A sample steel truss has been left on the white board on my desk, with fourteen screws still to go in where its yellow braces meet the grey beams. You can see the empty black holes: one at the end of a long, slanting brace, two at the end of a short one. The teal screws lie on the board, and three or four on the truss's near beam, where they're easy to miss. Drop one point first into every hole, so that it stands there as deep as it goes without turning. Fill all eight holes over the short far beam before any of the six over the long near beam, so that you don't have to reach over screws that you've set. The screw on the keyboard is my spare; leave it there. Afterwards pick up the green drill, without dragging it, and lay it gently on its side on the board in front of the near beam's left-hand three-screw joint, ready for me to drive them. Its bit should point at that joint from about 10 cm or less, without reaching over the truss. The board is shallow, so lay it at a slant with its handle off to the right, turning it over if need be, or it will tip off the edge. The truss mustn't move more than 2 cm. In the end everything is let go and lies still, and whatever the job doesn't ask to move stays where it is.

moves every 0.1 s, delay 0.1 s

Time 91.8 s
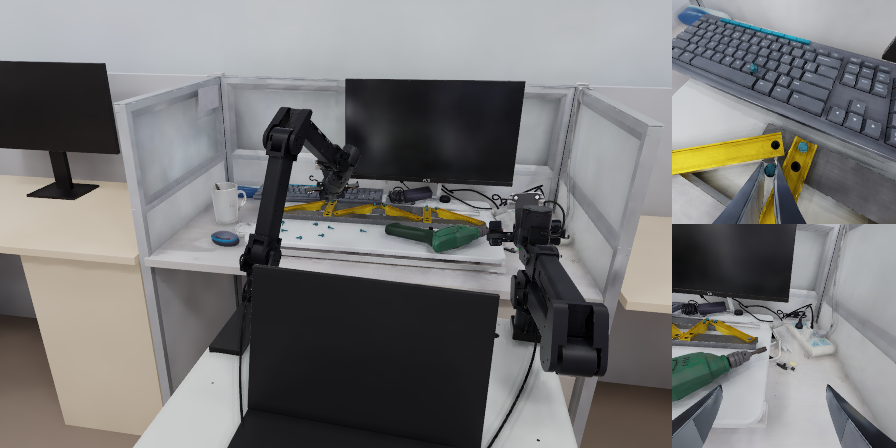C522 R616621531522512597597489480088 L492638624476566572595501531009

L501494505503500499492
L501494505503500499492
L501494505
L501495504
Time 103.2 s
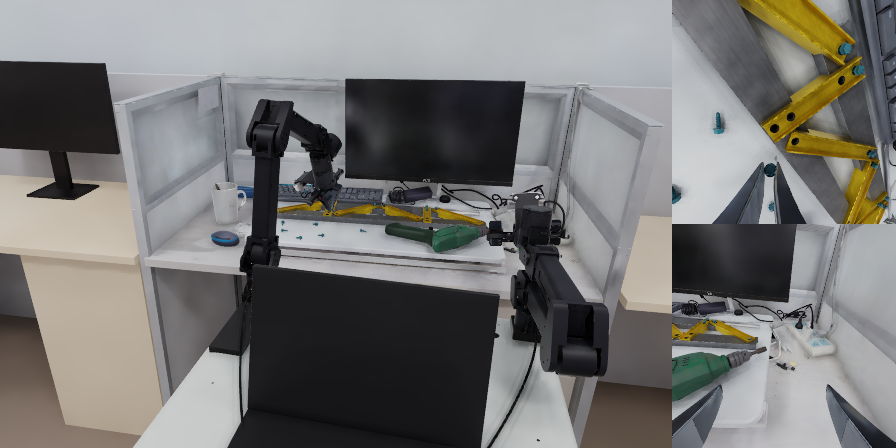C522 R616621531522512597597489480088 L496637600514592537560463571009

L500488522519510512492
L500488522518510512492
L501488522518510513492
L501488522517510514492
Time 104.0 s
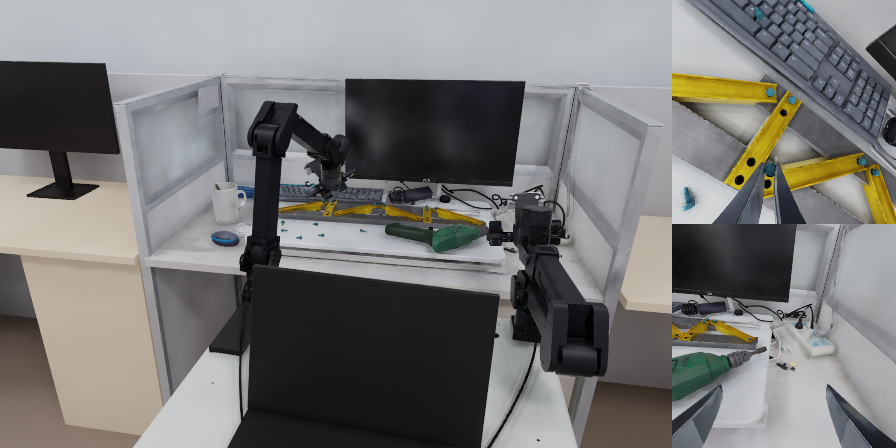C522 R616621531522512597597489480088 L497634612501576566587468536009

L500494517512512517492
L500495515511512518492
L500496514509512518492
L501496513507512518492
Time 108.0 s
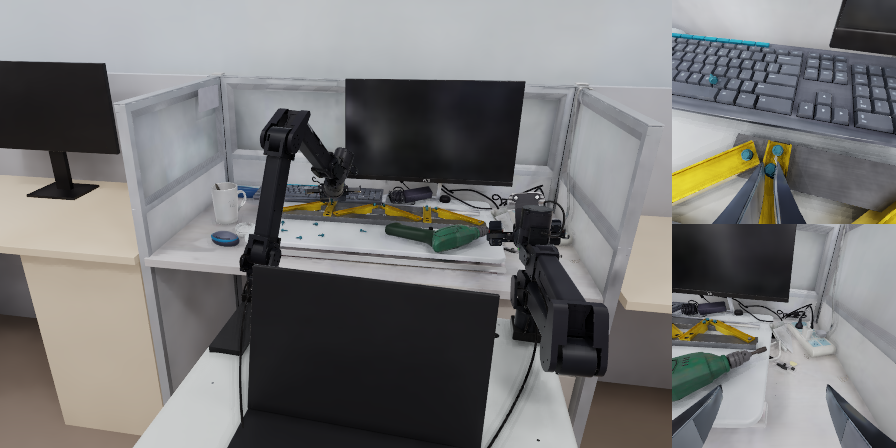C522 R616621531522512597597489480088 L497640627495563578600499507009

L502505499
L502505499
L502505498
L501503499
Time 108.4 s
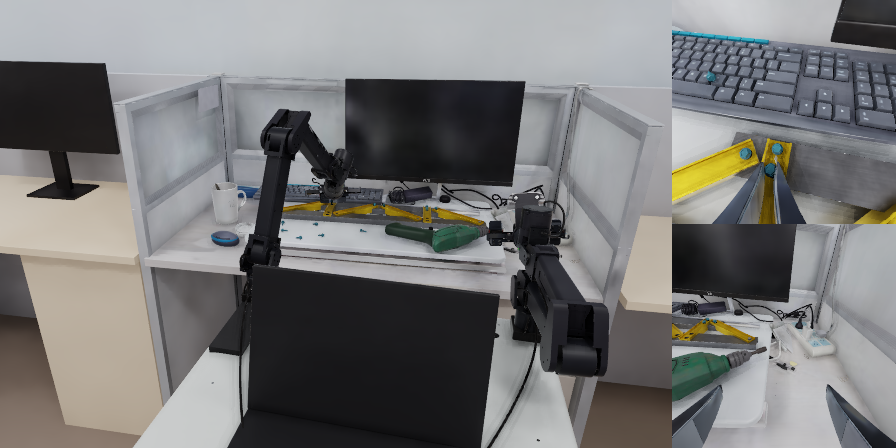C522 R616621531522512597597489480088 L497641627495563577600499507009

L501502499
hold
L500501499500500500514
L500501499500500500508
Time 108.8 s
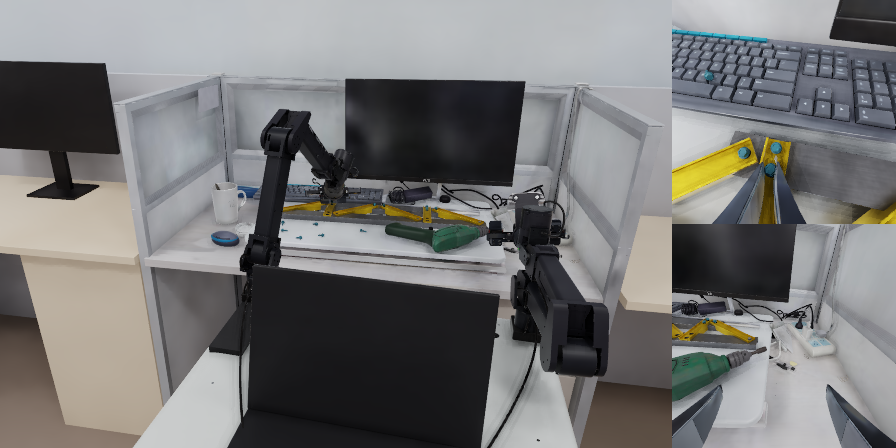C522 R616621531522512597597489480088 L497641627496563577600499506010

L500500500500500500505
hold
hold
hold
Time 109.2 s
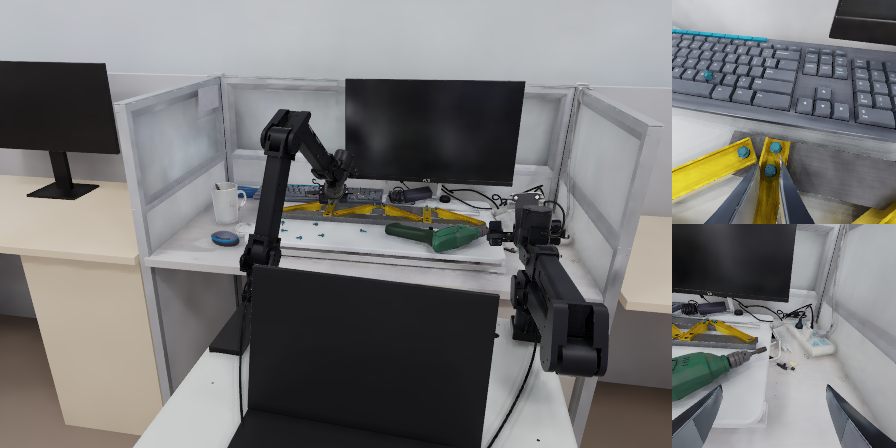C522 R616621531522512597597489480088 L497641627496563577600499506017

L501495497497498496500
L502490495494495491500
L507487486491492486500
L511484480490490483500
L514487473489488482505
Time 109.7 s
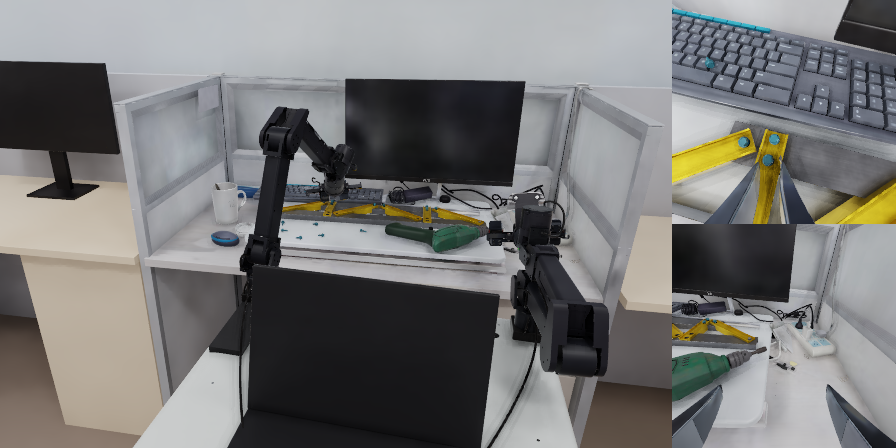C522 R616621531522512597597489480088 L498639624498570571599490513017

L518491468489488482505
L518495466488487483500
L518496466488486483500
L516497469488486484500
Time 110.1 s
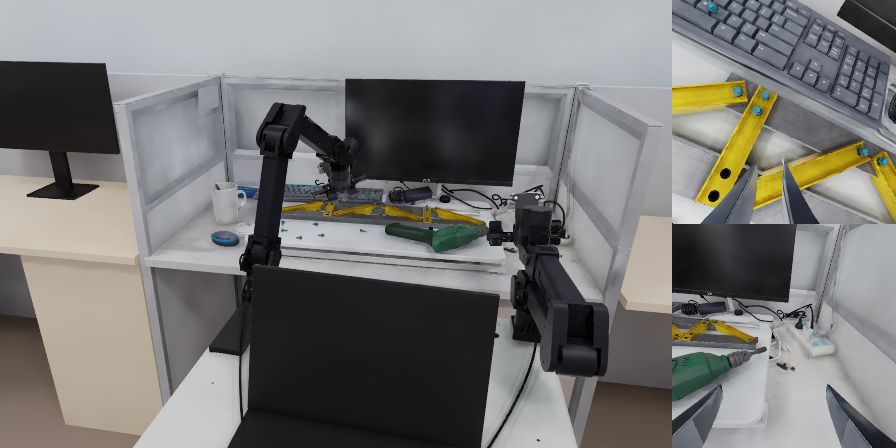C522 R616621531522512597597489480088 L505637611504581559591473532021

L515499471488486485500
L513500473487485485500
L513500474487485486500
L512500477487484486500
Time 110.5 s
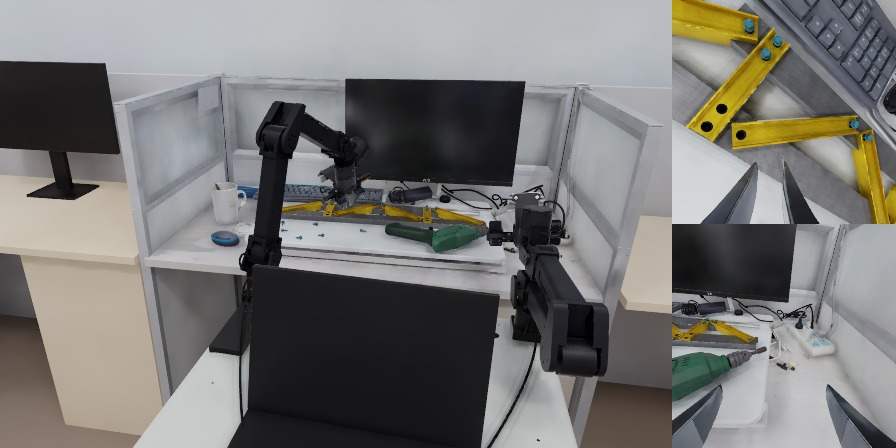C522 R616621531522512597597489480088 L510638600509588546578465552021

L511500479487484487500
L510501480486484488500
L510502481486484489500
L509504482485484489500
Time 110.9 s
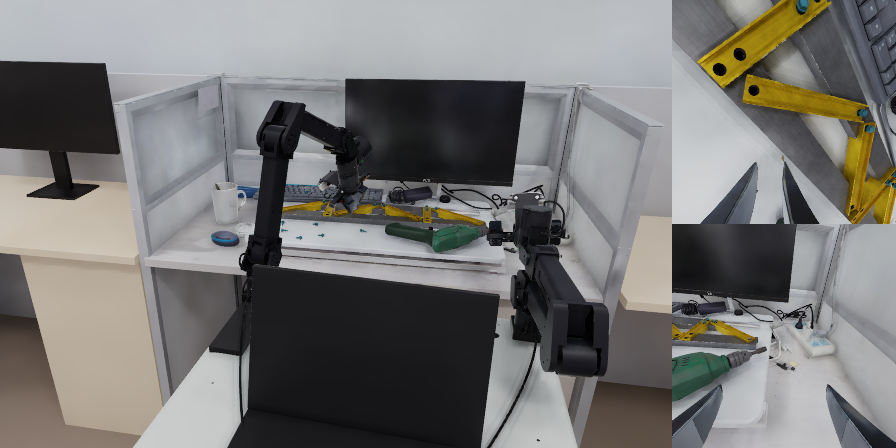C522 R616621531522512597597489480088 L514638593514593534561465571021

L507505483485484490500
L506504485484484491500
L506504486484483491500
L505504487484483492500
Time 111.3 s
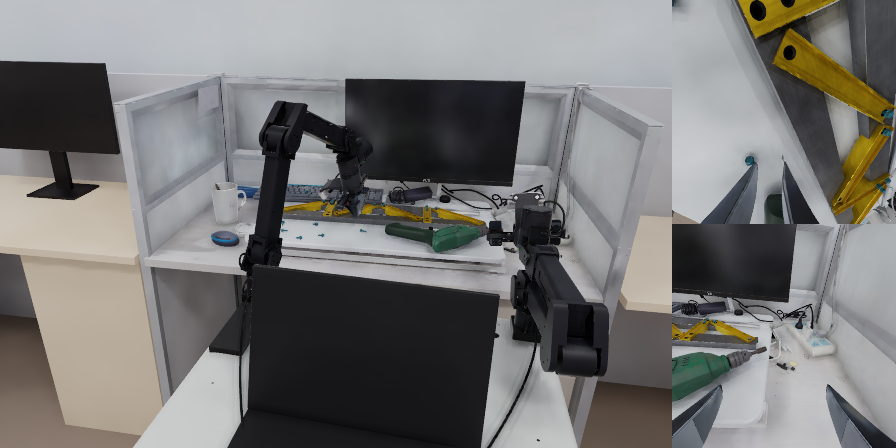C522 R616621531522512597597489480088 L517640587520596520543473586021

L504504488484485493500
L503502491489489495500
L502503492489489496500
L503503492487488496500
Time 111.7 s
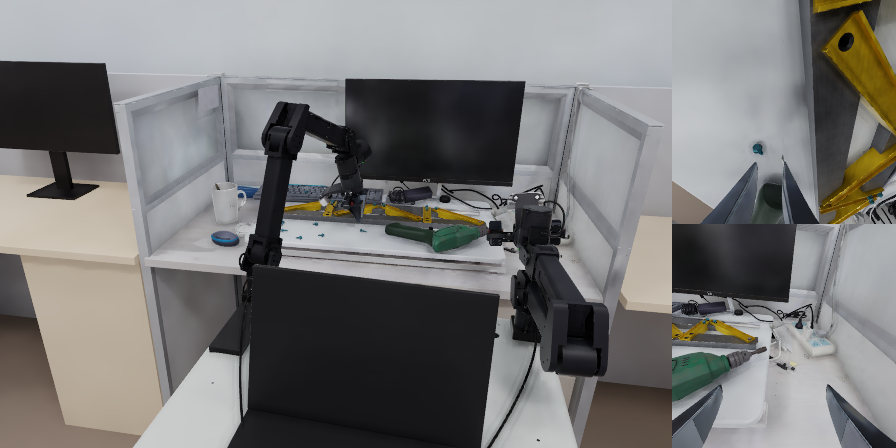C522 R616621531522512597597489480088 L519641584524597510527484595021

L503503492488490496500
L502503492489490497500
L502503492490490497500
L501502494493493498500
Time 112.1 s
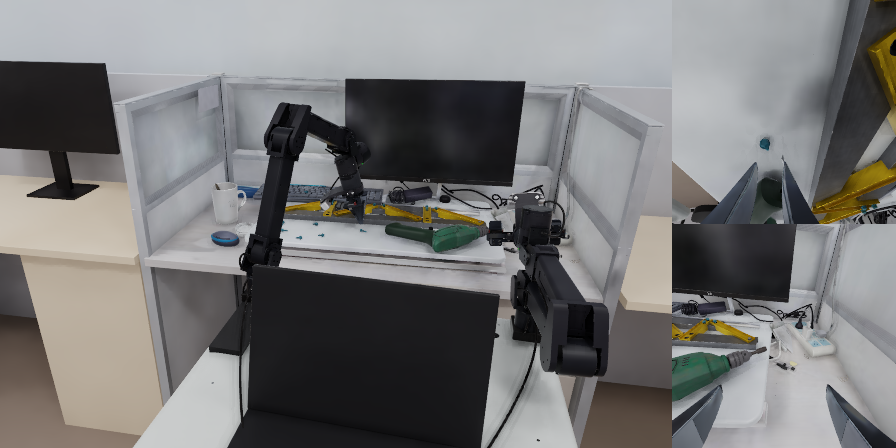C522 R616621531522512597597489480088 L520642582527596501517494598021

L500501496496497499500
L500500497
L500500497
L500500497
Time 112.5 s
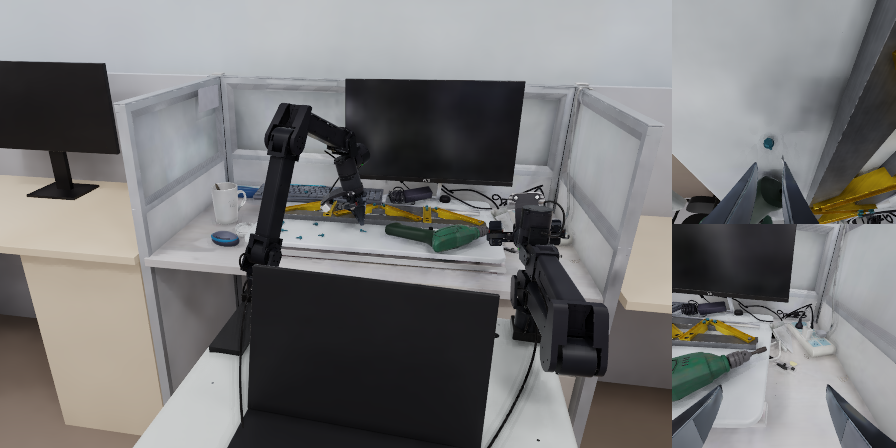C522 R616621531522512597597489480088 L520642582528596499513497599021

L500500498
hold
hold
hold
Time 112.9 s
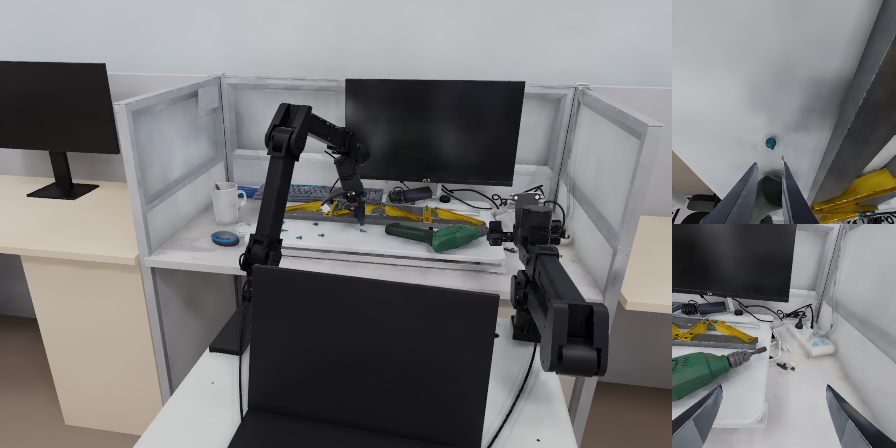C522 R616621531522512597597489480088 L520642581528596498513498599021

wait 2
L499507500
L499514500
L500516500
L501514501
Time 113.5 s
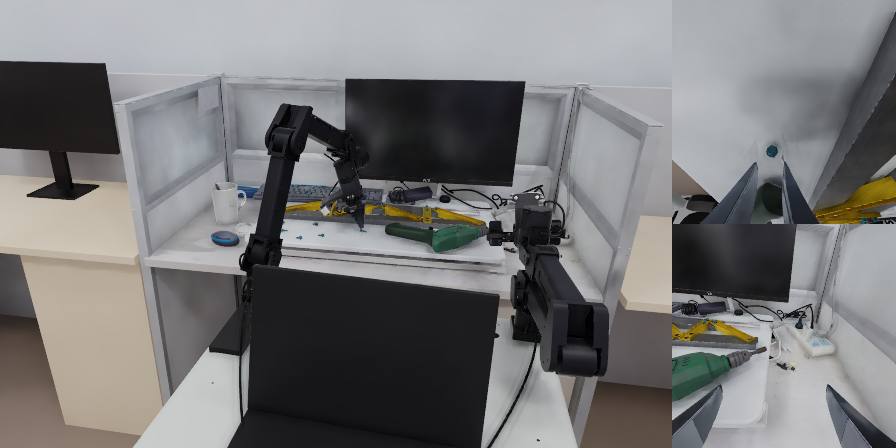C522 R616621531522512597597489480088 L520646581527596497512499599021

L501510501
L501508501
L500505500
L500502500
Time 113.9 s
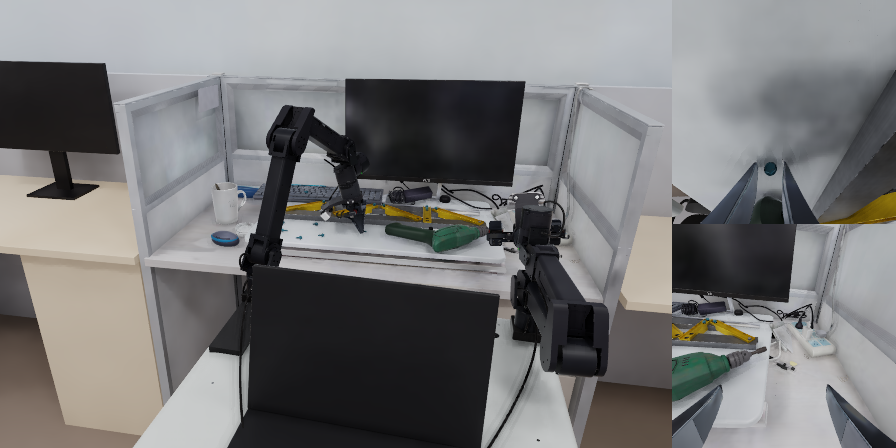C522 R616621531522512597597489480088 L520649581528596498512499599021

L500501500
hold
L500502500500500501479
L500502500500500501479
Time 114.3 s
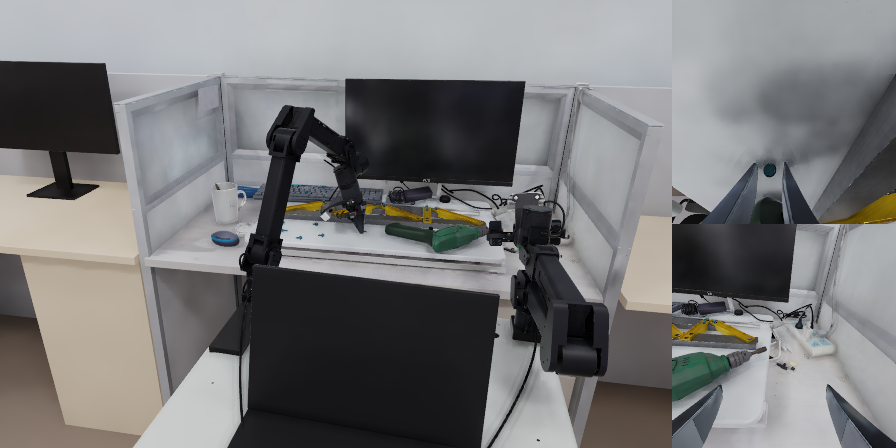C522 R616621531522512597597489480088 L520649581528596497512499599010

L499501501500500501490
L499501501500500501492
L500501501500500500492
L500501501501500500492
L499497501505502503492
L499493502510504505492
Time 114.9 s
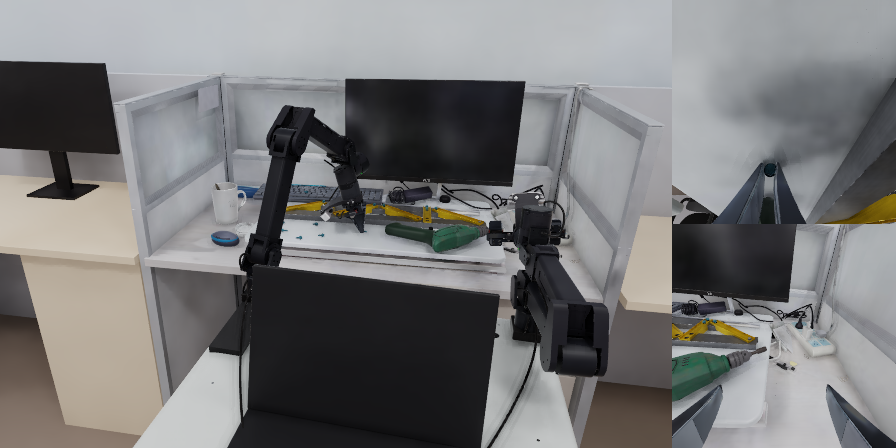C522 R616621531522512597597489480088 L520649581528596497512499599009

L496489504516507508492
L493485506519508509492
L491481510519509510492
L488480513519509510492
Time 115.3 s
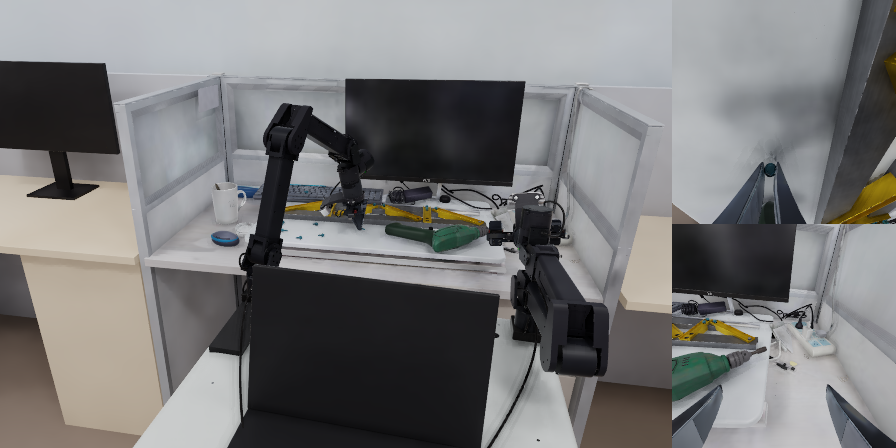C522 R616621531522512597597489480088 L518645583517597516522481596009

L486482514518510511492
L485484513518510512492
L486486513517511513492
L486486514517511513492
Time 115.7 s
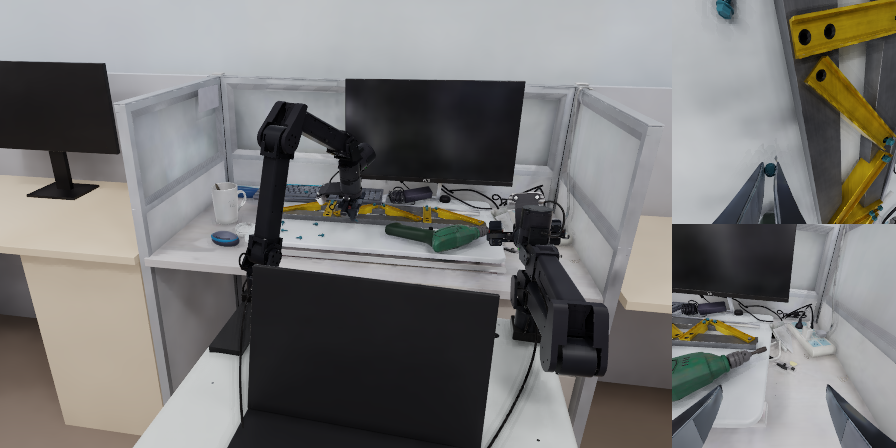C522 R616621531522512597597489480088 L512641588506594534537466586009

L487487514517511513492
L488488513516511514492
L489489513516511514492
L489490513515511515492
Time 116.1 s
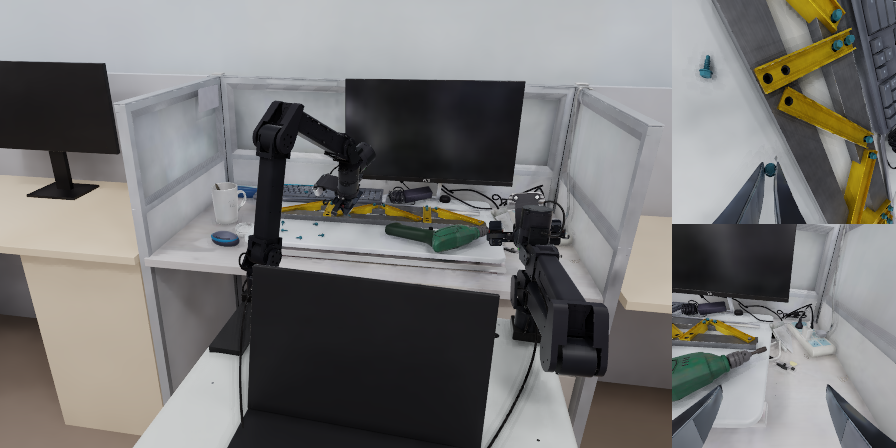C522 R616621531522512597597489480088 L508639592498587549552459575009

L489490512515511516492
L490490512514511516492
L491490511513511517492
L491490511512511517492
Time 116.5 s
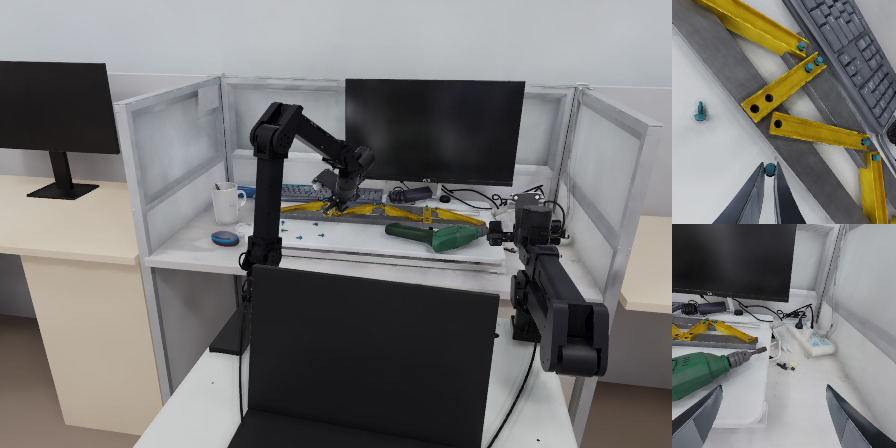C522 R616621531522512597597489480088 L503637596489576564572461558009

L492491510511512518492
L492492511510512518492
L493492510508512519492
L493492509507512519492
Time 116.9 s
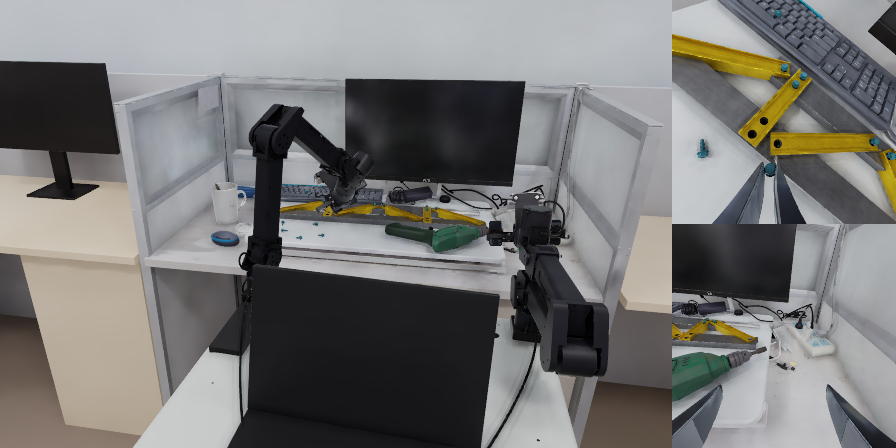C522 R616621531522512597597489480088 L500637600484566573587473542009

L493493508505512520492
L493494508503512520492
L493495508502511517492
L493498507500509514492
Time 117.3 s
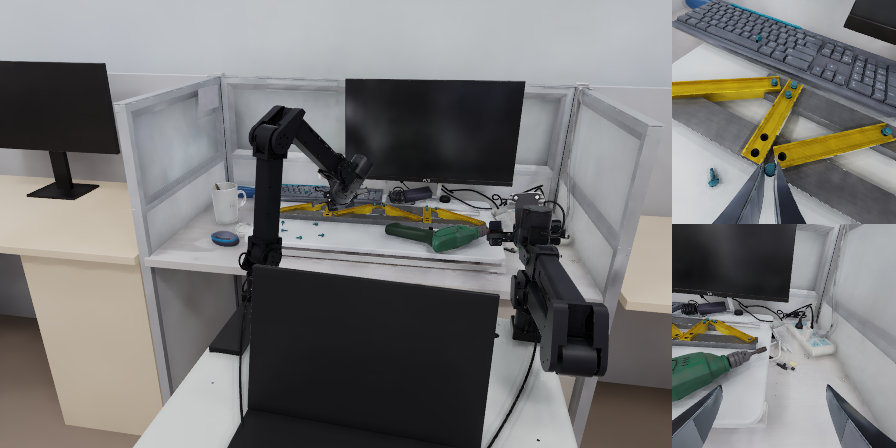C522 R616621531522512597597489480088 L498636602482560578596493527009

L494499506500505508492
L496499505501502503492
L497500505
L498501504
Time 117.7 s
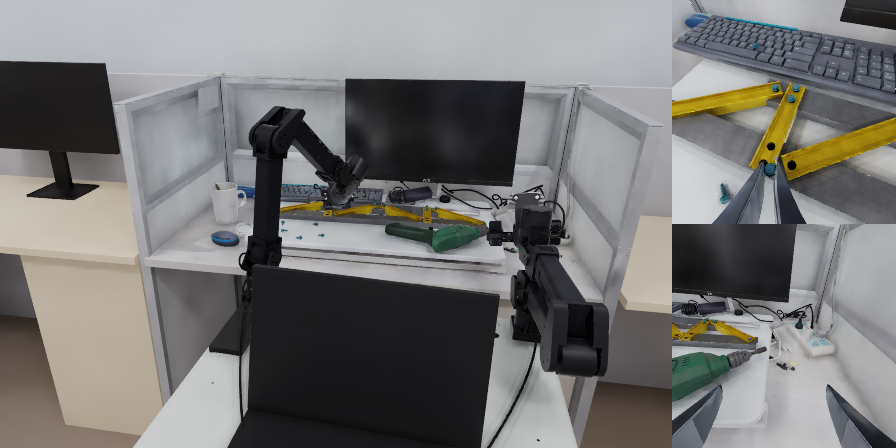C522 R616621531522512597597489480088 L496636604481559579597500524009

L499500503
L501499502
L501498502
L501497501
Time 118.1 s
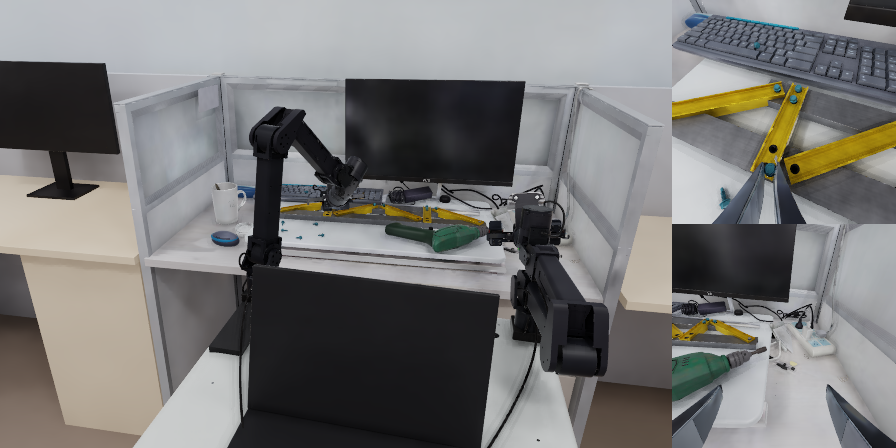C522 R616621531522512597597489480088 L496637604481559579597500524009

L501497501
L501497501
L501497501
L501498501
L500498501
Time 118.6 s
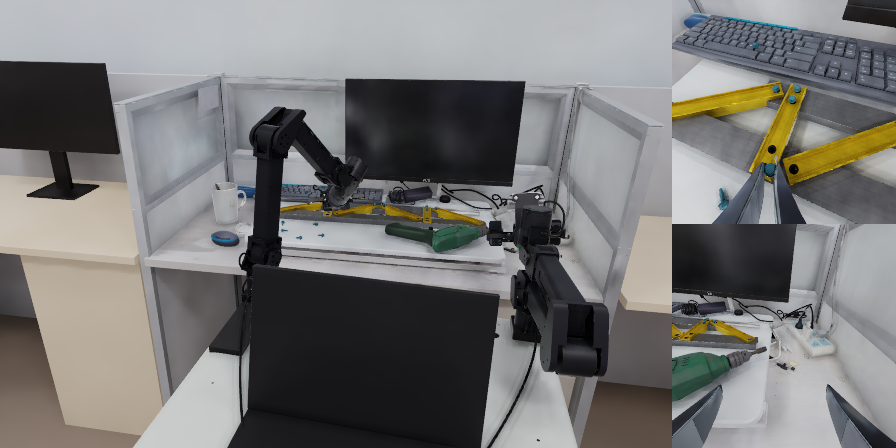C522 R616621531522512597597489480088 L496637605482559579597499523009

L500498500
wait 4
L499501503
L498501506
L497501508
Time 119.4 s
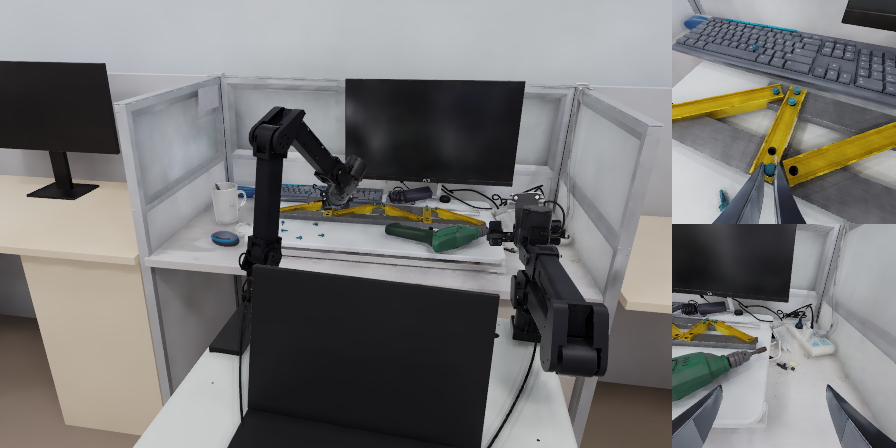C522 R616621531522512597597489480088 L495636605482558579597499523009

L497501508
L498502508
L499501506
L500502506
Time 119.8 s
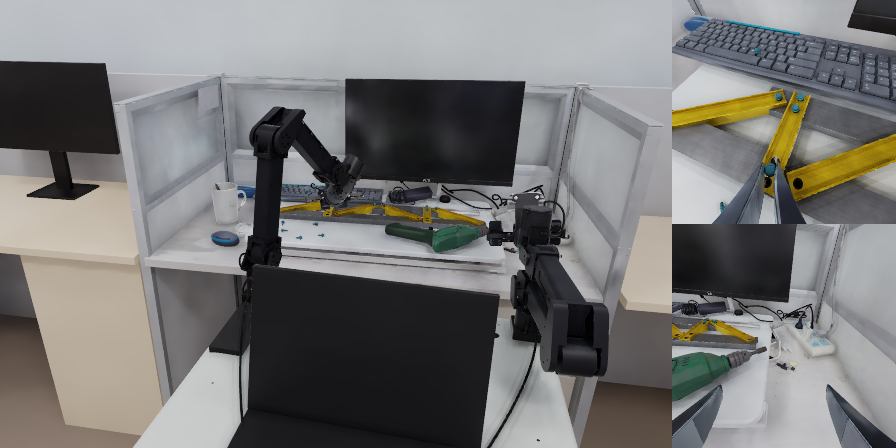C522 R616621531522512597597489480088 L494637607481558579597499523009

L500502507
L500502506
L500504504
L501506503
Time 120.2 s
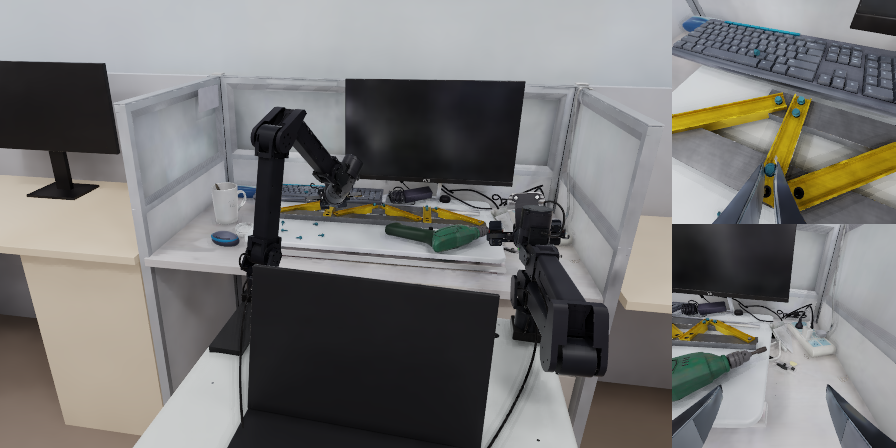C522 R616621531522512597597489480088 L494637609482558579597499523009

L501509502
L500510501
L500508500
L500508500
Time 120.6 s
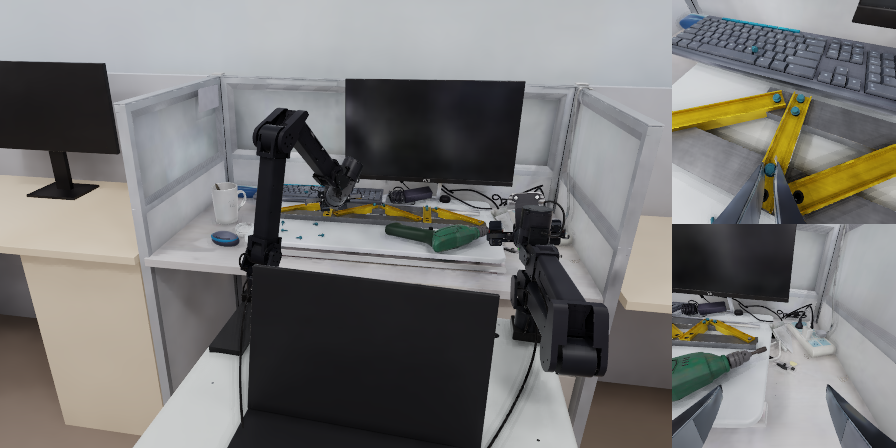C522 R616621531522512597597489480088 L494640610482558579597499523009

L500509500
L500508500
L500505500
L501503500
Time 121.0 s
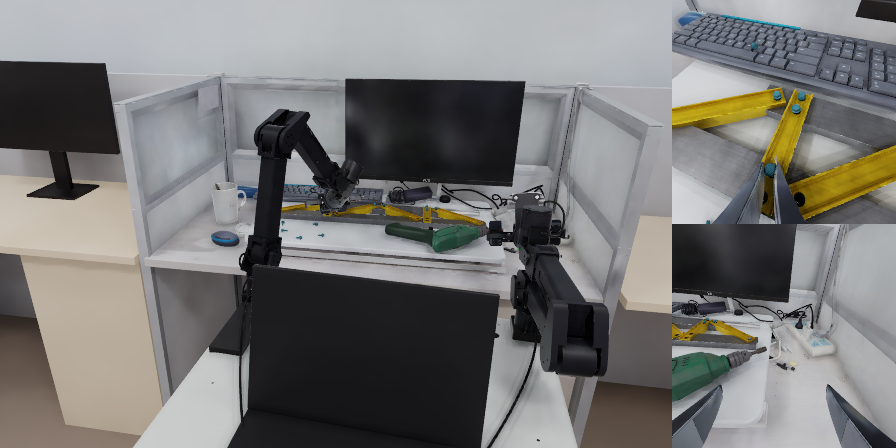C522 R616621531522512597597489480088 L494641610482558579597498523009

L501503500
L500503499
L500503500
L500503500
L501502499
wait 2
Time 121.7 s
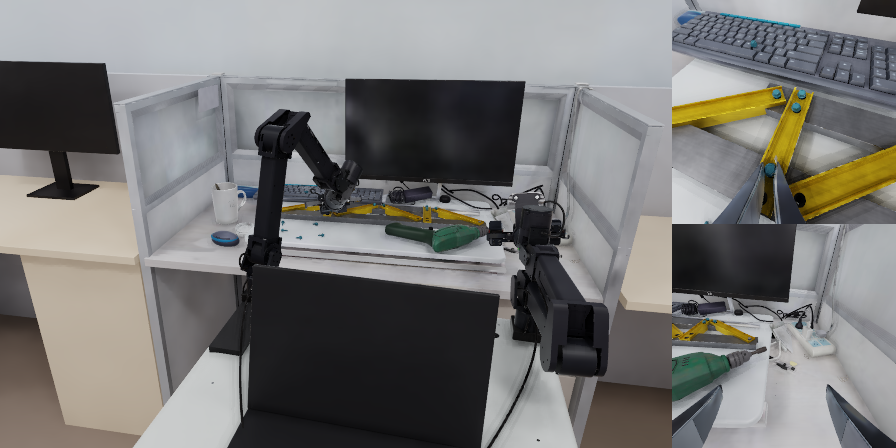C522 R616621531522512597597489480088 L494642610482558579597499523009

L499501500500500501514
L499500500500500501508
L500500500500500500505
hold
hold
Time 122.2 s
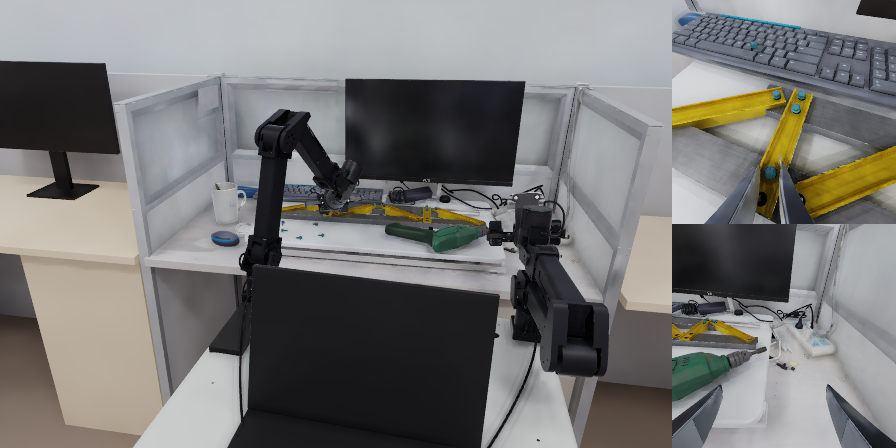C522 R616621531522512597597489480088 L494641610481558579597499523016

hold
L497495498494501500500
L495488497488502499500
L482485493483502499500
L471482491481502498500
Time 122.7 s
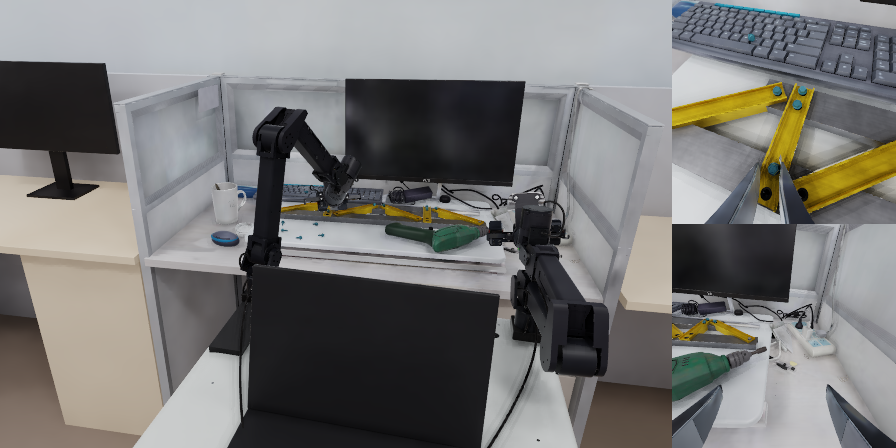C522 R616621531522512597597489480088 L493640609483566573598501521016

L477489493487501499500
L478494491487503499506
L475497490484504499506
L468496491481503498500
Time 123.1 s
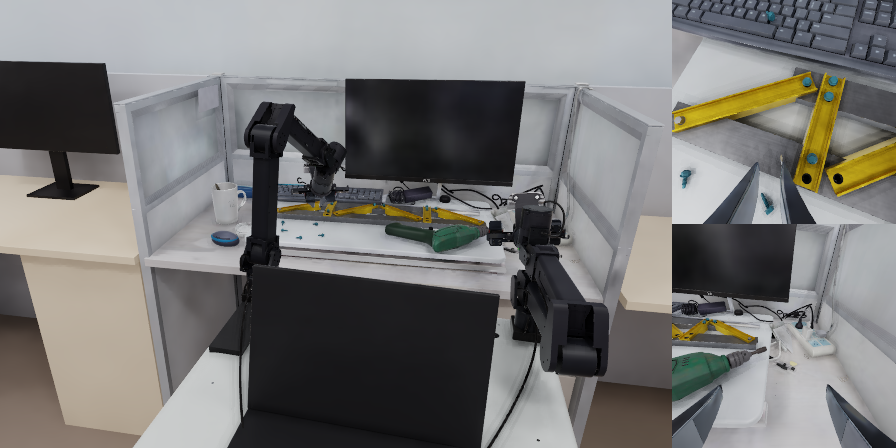C522 R616621531522512597597489480088 L483637606486580558598504519019

L470497491480504498500
L474502490479505498500
L476505489479505498500
L479505490479505497500
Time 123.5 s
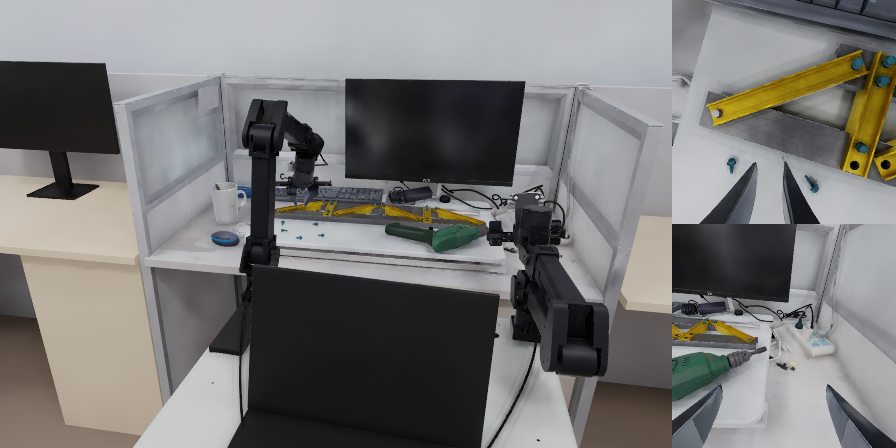C522 R616621531522512597597489480088 L471637603490594533599505514021

L481504491479505497500
L484504491479505496500
L486504491480505496500
L491503493486504498500
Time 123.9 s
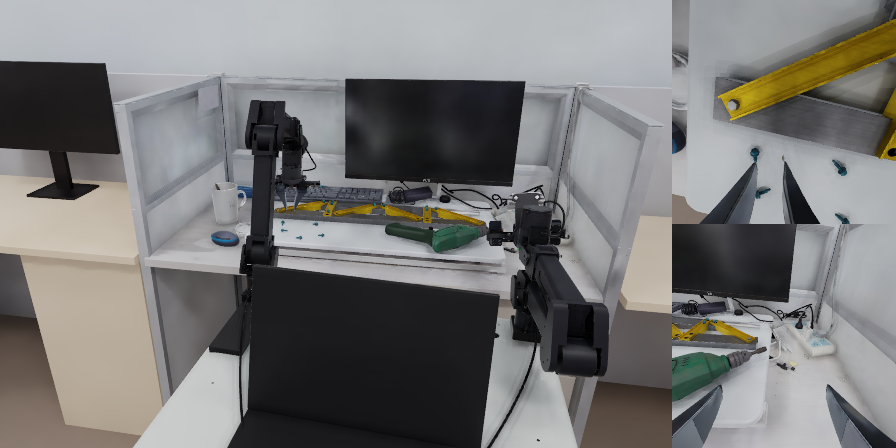C522 R616621531522512597597489480088 L464639601496600507600503509021

L493502493488503498500
L494502495489503498500
L494502495488503497500
L495501496491502498500
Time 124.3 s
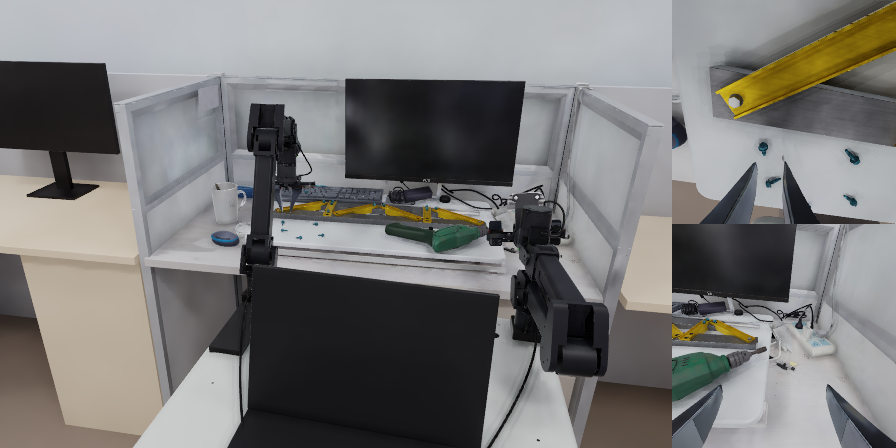C522 R616621531522512597597489480088 L462641600499600492600502505021

L495501496492502498500
L495502497492502498500
L494504496492502498500
L496502496495501499500
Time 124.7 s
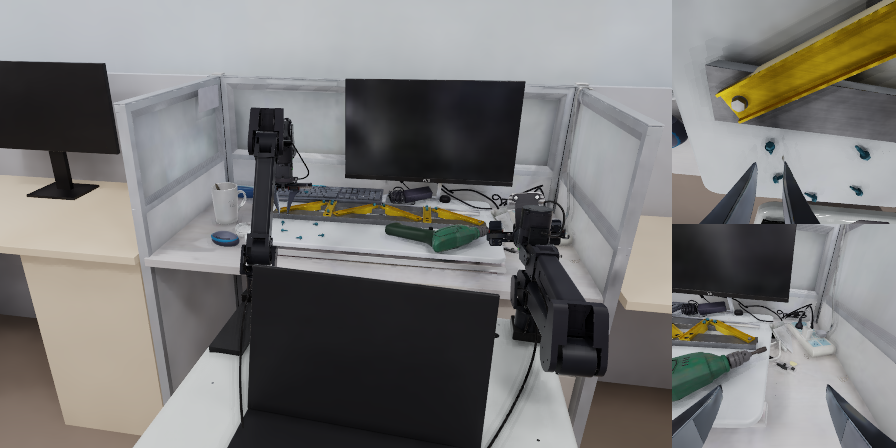C522 R616621531522512597597489480088 L460642599501599483600500503021

L499499498
L500498500
hold
hold
